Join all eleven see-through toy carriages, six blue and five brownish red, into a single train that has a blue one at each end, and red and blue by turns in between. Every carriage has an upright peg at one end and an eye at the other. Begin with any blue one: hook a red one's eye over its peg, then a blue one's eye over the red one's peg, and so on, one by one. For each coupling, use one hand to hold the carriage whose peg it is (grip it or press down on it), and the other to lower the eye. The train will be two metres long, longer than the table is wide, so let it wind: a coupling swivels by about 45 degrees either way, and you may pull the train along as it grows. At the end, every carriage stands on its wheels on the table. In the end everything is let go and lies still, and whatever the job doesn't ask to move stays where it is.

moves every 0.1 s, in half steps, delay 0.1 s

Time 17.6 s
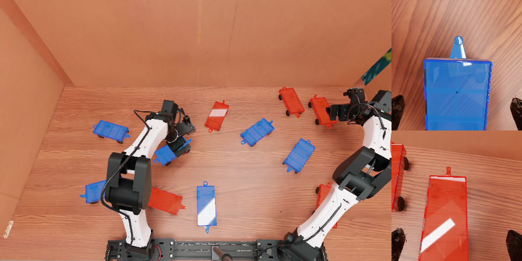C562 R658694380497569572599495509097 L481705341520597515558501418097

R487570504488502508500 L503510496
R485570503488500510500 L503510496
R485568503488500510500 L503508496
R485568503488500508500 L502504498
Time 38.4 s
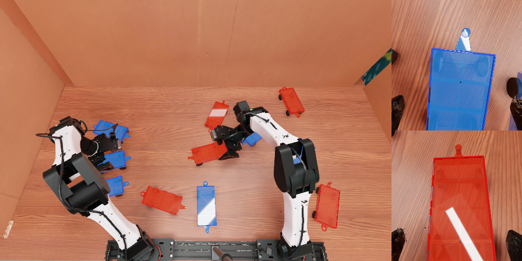C562 R520701335435574482476502597097 L409702324529595511538500407097

R429448448504514503500 L508470500512472480500
R451474450494514499500 L511474498509478483500
R456480453494518497500 L511480496509478483500
R453476457498520498500 L511484494510476481500
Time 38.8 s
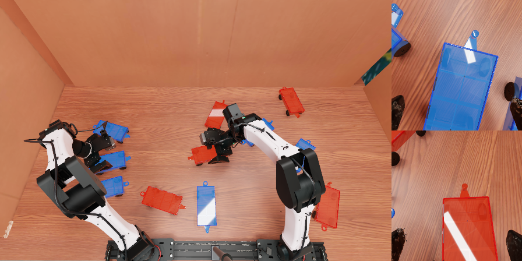C562 R509699327433572485480501598097 L408700324535592518548499412097

R443470446501522496500 L514486488508474479500
R457468459501518496500 L512484492509478483500
R458470464499522496500 L511480496511478486500
R453472467503524496500 L508478500513476484500
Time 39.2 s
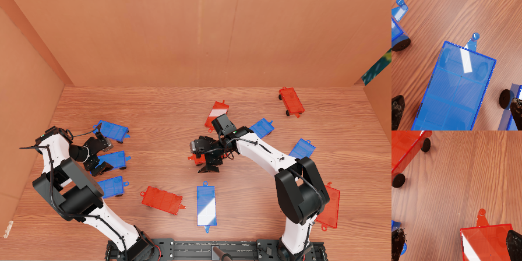C562 R500698319432572489486502599097 L408702323540588525557497418097

R445472457503524496500 L507476497514474482500
R460470466503520496500 L509478498511478486500
R461470472503522496500 L511478498511478486500
R455472471504524499500 L511478498513476486500
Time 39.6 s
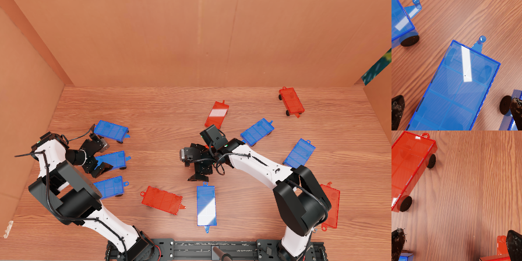C562 R491699311432573492491503600097 L406701323542585532565497424097

R442472461504526499500 L507478497515474485500
R459470472502522498500 L509478496511480486500
R460470476504524499500 L511480498513480484500
R453468477506526499500 L509484498515478485500
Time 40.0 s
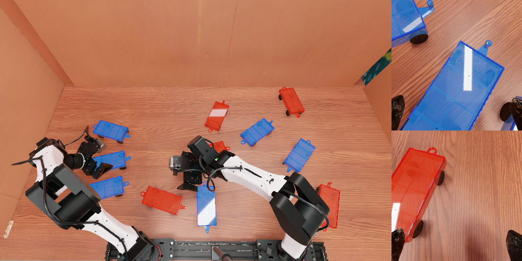C562 R482699304432573496499504600097 L405701323543580542573497432097

R444468465508526500500 L507486495516474483500
R458466476508522501500 L509482496513478486500
R459466480506526501500 L512490500512488488500
R453466479506528501500 L514498503516496493500
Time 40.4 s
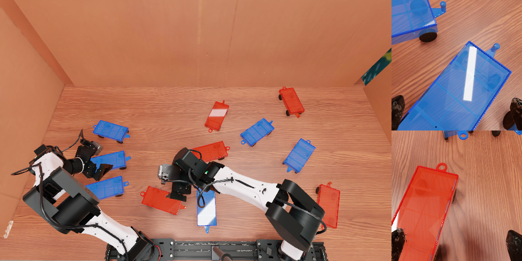C562 R473699296433574500505504600097 L404703322542575551580497440097

R440466470507528503500 L513508505518500493500
R450464482509524504500 L515506499513500494500
R451472493509526504500 L517502497509500494500
R449476499509526506500 L517500495505500495500
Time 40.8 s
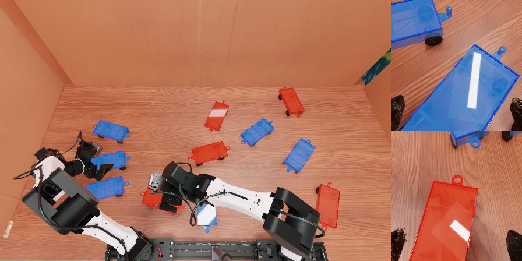C562 R466699288434575504511504599097 L403704323541572556580500440097

R444480493509524506500 L515498497503502494500
R450484495507520503500 L513496496
R462478507507518503500 L513496496
R472482519509518506500 L511498498
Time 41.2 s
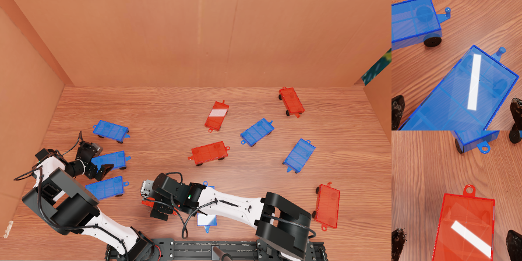C562 R460701283435576508517505598097 L404704323542571557580501440097

R479486525511518506500 L511498498
R483492523511516506500 L511498496
R490498519509514504500 L513498496
R495504517508512501500 L511498496
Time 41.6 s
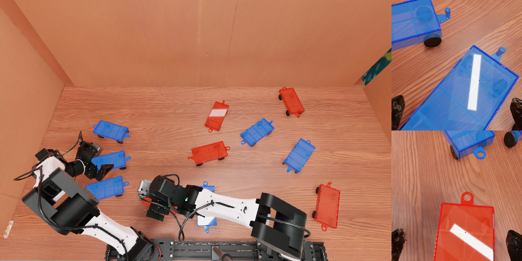C562 R457701284433573512522504598097 L404704323542571557580501440097

R499512514506512499500 L513498496
R500518512507512497500 L513498496
R500514510507510497500 L513498496
R500504510506510499500 L513498496
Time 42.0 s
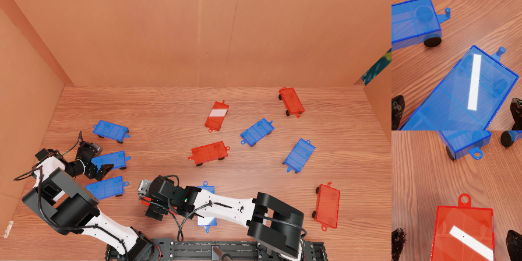C562 R457703284433573514524503597097 L404704323542571557580501440097

R502498511506508499500 L513498496
R502496511506508499500 L511498496
R500494510506506499500 L509498496
R500494510508506500500 L507498497
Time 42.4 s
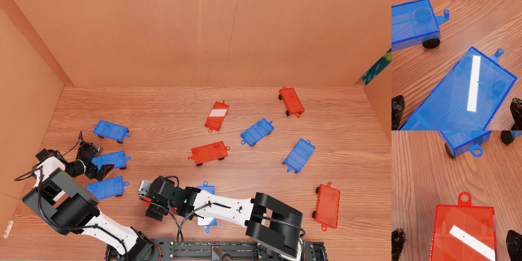C562 R457704284434573515525503597097 L404704323543570557580500440097

R500494510508506500500 L504498499
R500494510508506500500 L504498499
R500494510506506499500 L504498499
R500494510506506499500 L504498499
R500494508506506499500 L505498497
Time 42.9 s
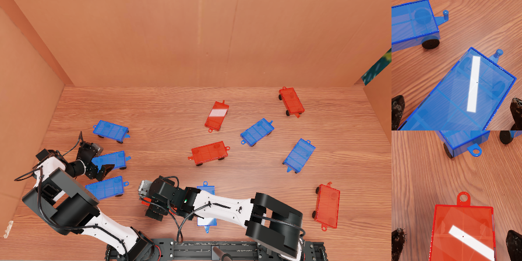C562 R457704285434573516526502597097 L404704323543570557580500440097

R500494508506504501500 L505498497
R499494508504504501500 L505498497
R501494506 L504498499
R501494506 L504498499
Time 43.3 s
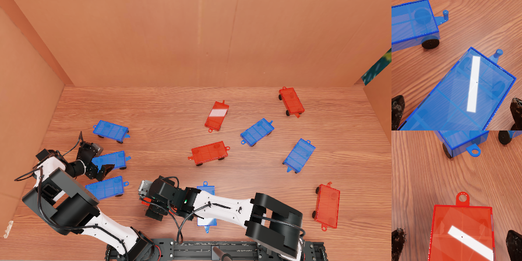C562 R457704285434573517526502597097 L405704323543570557580500440097

R501494506 L505498497
R501514515504506501500 L505498497
R504532519504508501500 L505498497
R508546522503508496500 L504498499
R514548523501508494500 L504498499
R510534522502508498500 L504498499
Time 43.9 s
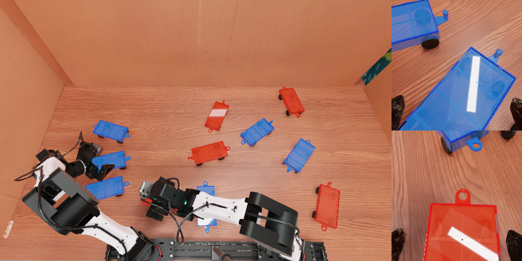C562 R457709285434573517526502596097 L405704323543570557580500440097

R508522524502510500500 L505498497
R510518524502510498500 L505498497
R508514524502508498500 L502496498
R505506517504506499500 L502496498
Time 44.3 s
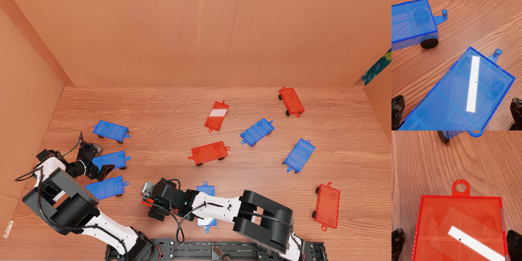C562 R457714286434573517527502596097 L405704323543570557580500440097

R502500511 L502496500
R499498504504504499500 L502496500
R499498504 L502496500
R499498506 L502496498
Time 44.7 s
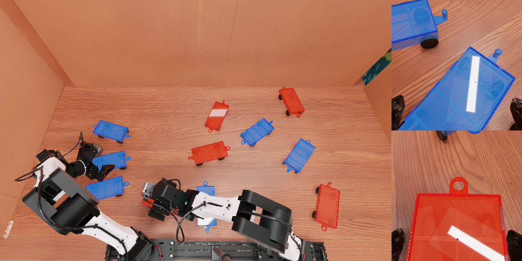C562 R457715286434573517528502596097 L405704323543570557580500440097

R499498506 L502496498
R499498506 L502496500
R499498506 L502496500
R499498506 L502496500
R499498506 L502496498
R499496504 L502496498
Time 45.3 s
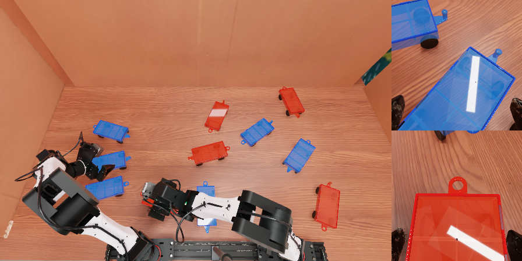C562 R457715286435573519529501596097 L405704323543570557580500440097

R499496504 L502496500
R498496502 L502496500
R498496502 L502496500
R498496502 L502496498
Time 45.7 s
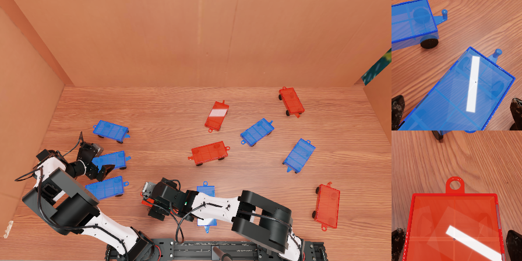C562 R457715287435573520530500595097 L405704323544570557580499440097

R498496500 L502496498
R498496500 L502496500
R498496500 L500496500
R498496500500498502462 L500496500502500502460
R498496500500498502462 L500494500502500502460
R498496500500498502482 L502494498500500500460
R498498500500498502489 L500494500500500502460
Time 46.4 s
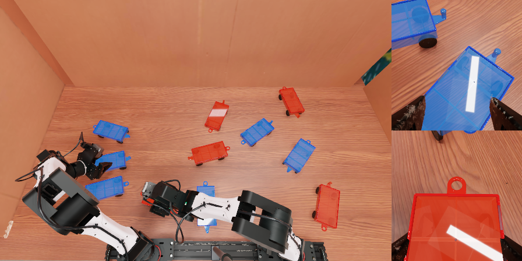C562 R457715287435573520530500595071 L405704323544570557580499440046

R498498500500498502489 L500494502502500502460
R500498500500498500489 L498494502502500502474
L500494500502500502490
L500494500
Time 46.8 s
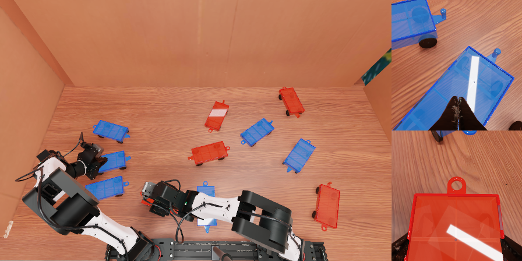C562 R457714287435573520530500595071 L405705323544570557580499440000

L500494500
L500492500
R500468500 L500498502
R500438502 L500502502
R498416502 L500504502
R481394523502498509490 L500504502
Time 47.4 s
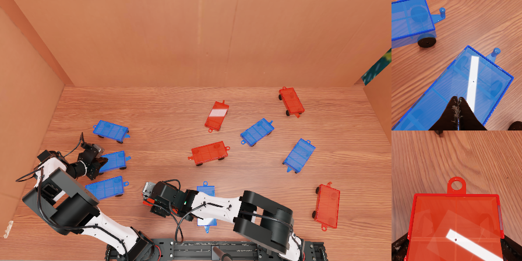C562 R459715286439577519530501595071 L405705323544570557580499440000

R465374546505498515490
R455368553506496520490
R459374564506496520490
R461384566507494518490
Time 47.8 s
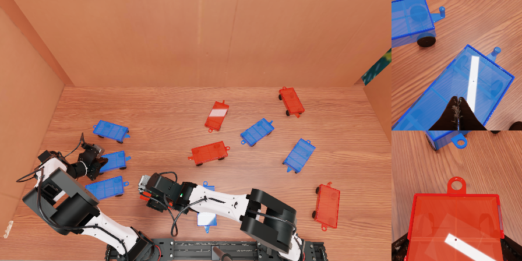C562 R457704292440578518530501595071 L405705323543570557580499440000

R462400560505492515490 L500500502
R463432566504492513490 L500500502
R462468572501490506490 L500502500
R466492571499490504490
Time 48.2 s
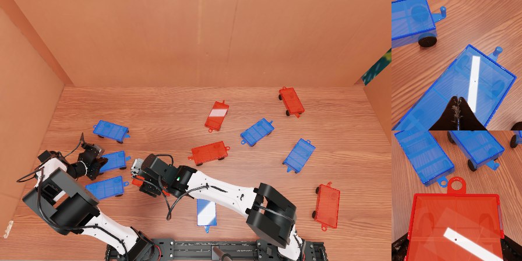C562 R451692303436574519528501596071 L405706323543570557580500440000

R465494575501490504490
R463488574503490507490 L500502500
R462482570502490509490
R467496569502490509490 L500504500
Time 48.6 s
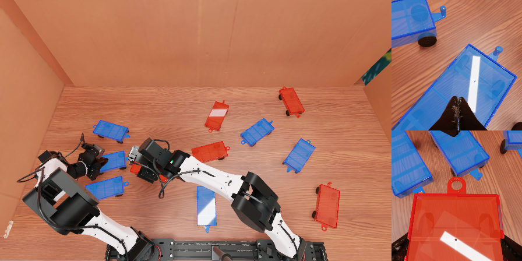C562 R447695314436575517527501596071 L405706323543570557580500440000

R467508565501490506490 L500504500
R470516560501492506490 L500504500
R476522538501494506490 L500506500
R482520519501498504490 L500506500
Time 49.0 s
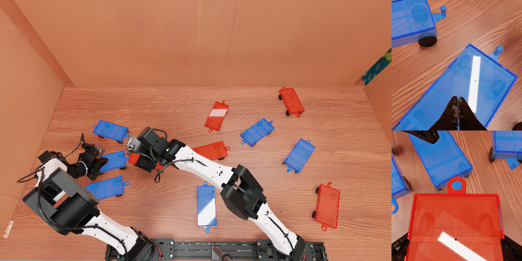C562 R443699324435575516525501597071 L405706323543570558580501440000

R484512509503500505490 L500506500
R482502511505502507490 L502506498
R486502512505502507490 L502506498
R490508510 L502506498
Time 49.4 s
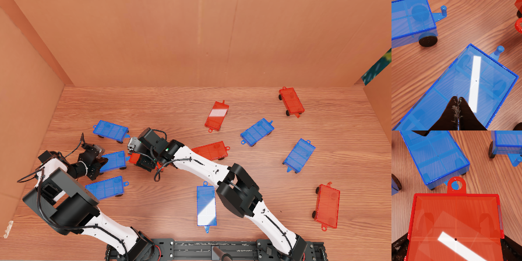C562 R442703326434574516525501597071 L405706323543570558580501440000

R495518507500504500490 L500506500
R495524503 L500506500
R495522505 L500506500
R493514505502504502490 L500506500
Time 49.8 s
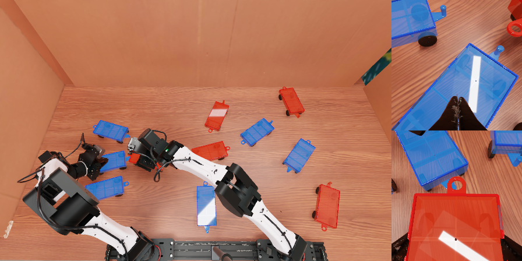C562 R441706326434574517525500597071 L405706323543570558580501440000

R493508503 L500506500
R498508500 L500506500
R500512498 L500506500
R501510496 L500506500
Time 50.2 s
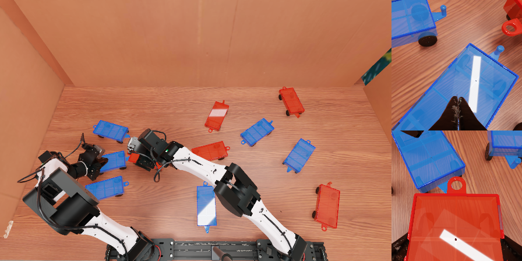C562 R440706327434573518526499597071 L405706323543570558580501440000

R498508498 L500506500
R498508498 L500506500
R498506498
R498506498
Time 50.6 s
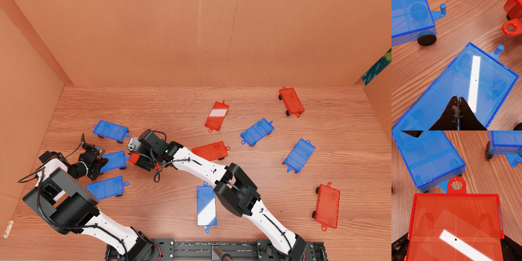C562 R440706327434573518526499597071 L405707323543570557580500440000

R498506498
R498506498
R498506498
R498506498
R499506496
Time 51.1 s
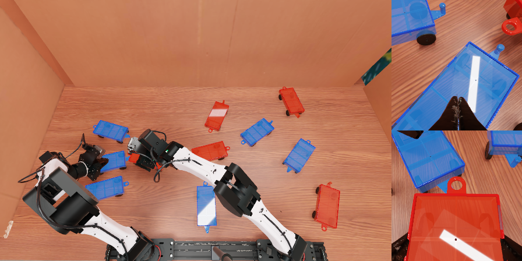C562 R440706327434573519527500596071 L405707323543570557580500440000

R498506498
R500506498
R500506498
R500504500
R500504500
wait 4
R496506497
R493510495 L500502500
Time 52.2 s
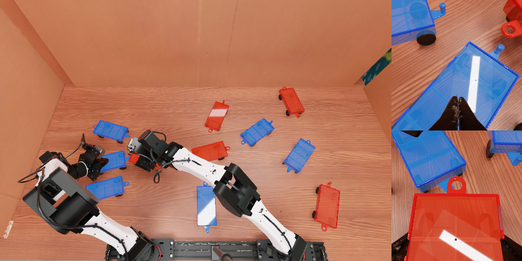C562 R440707327434573518527500596071 L405707323543570557580500440000

R489512494502498502490
R487512493 L500504498
R491510492 L500504498
R495508495 L502504498
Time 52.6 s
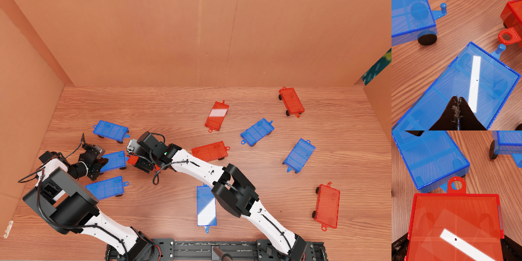C562 R439709326433572518526499597071 L405707323543570558580501440000

R498504498 L502502498
hold
hold
hold
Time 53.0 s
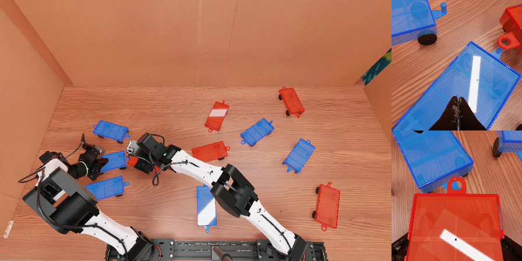C562 R438710326433572518526500597071 L405707323543570558580501440000

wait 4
R500496500
R500496500
R500496500
R498496500
R498494502
R500498500 L502520490492500500500
R502500498500498498490 L500536480484498501500
R505518497497498495490 L499536482484498501500
R505530495497498493490 L501528484488498500500
R505536495495498493490 L501528484488500500500
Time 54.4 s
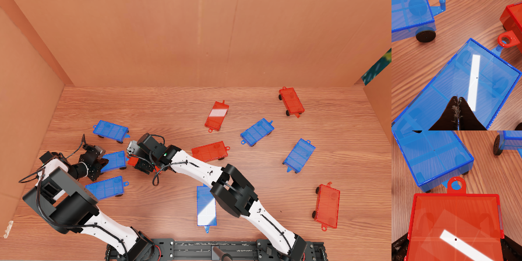C562 R439711326434573518526500597071 L405708323543570557580500440000

R502530498499498496490 L501528484488500500500
R496514501500498500490 L501528486488500500500
R495504503 L501528486488500500500
R497500504 L501528486488500500500
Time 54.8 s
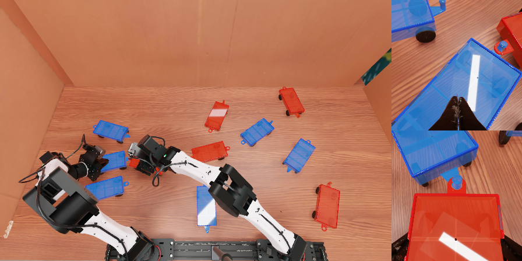C562 R439715325435574517526501597071 L405708323543570557580500440000

L501528486488500500500
L501528486488498500500
L500522488490500500500
L501516492494500499500
L501510496
L500506498498500500500
L500500502500500500500
L499496504502500498500
L499498504
L499498504
L499498504
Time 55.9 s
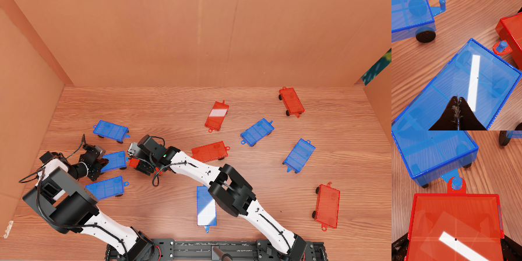C562 R439715325435574517526500597071 L405708323543570557580500440000

L499498504
L499498504
L499498504
L499498504
L500498502
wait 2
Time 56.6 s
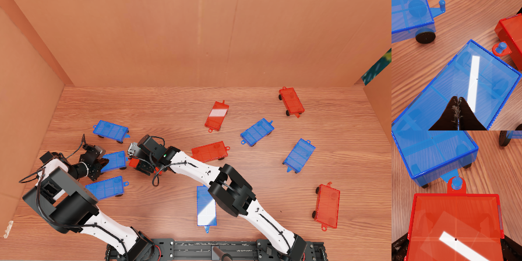C562 R438715325435574517525500597071 L405708323543570557580499440000

hold
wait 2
R500498498500502500528 L500514492494500501500
R500498498500502500528 L499530482485500503500
R500498500500502500517 L499530484485500503500
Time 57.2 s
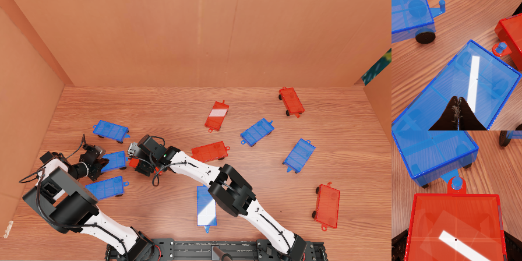C562 R438715325435574517525500597088 L405708323543570557580499440000

L499528484485500501500
R502470502502504502500 L498500489489500502500
R500440502501506504500 L497470495495500503500
R502414502503508505500 L496444501499500504500
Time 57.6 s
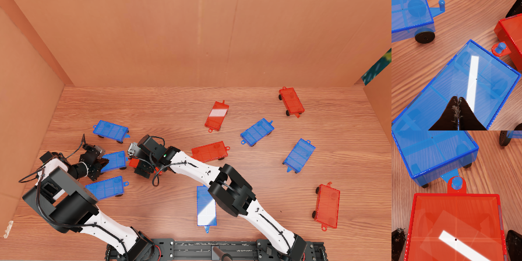C562 R439715325435574516525501597097 L406708322544570556580497440000

R499382506506508509500 L492416511509500506500
R515362499508518510500 L511418518515500507500
R530348490508528510500 L535424521517500505500
R546352480507534505500 L556436517516500501500
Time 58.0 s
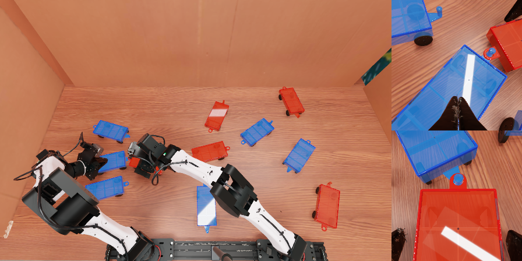C562 R442707324437575518529501596097 L407701322544571555580497440000

R561398471502538500500 L581454515513500494500
R576450466497542493500 L591466513512500490500
R579484468496544491500 L587470513510500488500
R579488472498546491500 L590468511511500486500
